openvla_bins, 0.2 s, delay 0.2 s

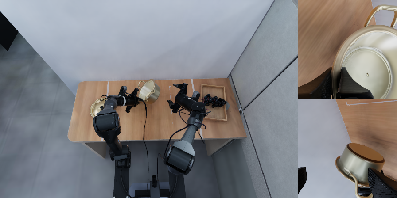R 132 -30 958, -41 -37 83, -31 92 26, 89. L -56 8 1097, 64 -2 77, 39 -85 -35, 12. Camera 1037, -2 -49 -87

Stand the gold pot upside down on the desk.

115 123 125 133 117 128 250 139 125 128 116 141 117 0
